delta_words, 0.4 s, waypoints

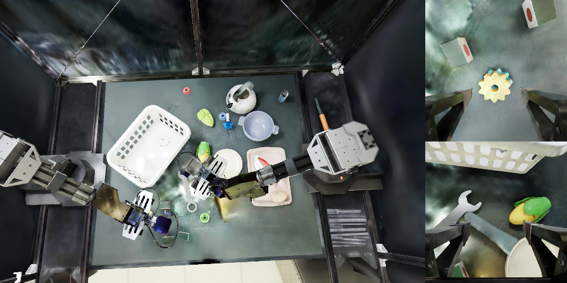R -45 916 176, -42 80 42, 53 -16 83, 63. L -242 950 22, 1 100 -1, -31 0 -95, 64. Camera 1003, 0 96 30, 100 0 0

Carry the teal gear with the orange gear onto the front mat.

L left 3 down 48 tipaway 1 tipleft 1
